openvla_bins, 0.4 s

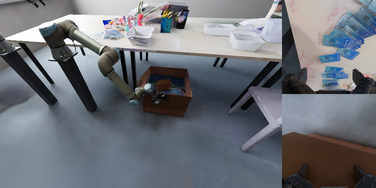R 230 79 1202, 54 45 71, -84 32 44, 87. L -965 -854 1096, 59 62 52, 14 -71 69, 87. Camera 450, -2 -69 -72

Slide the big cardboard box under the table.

129 123 129 128 128 128 255 128 128 128 128 128 128 254
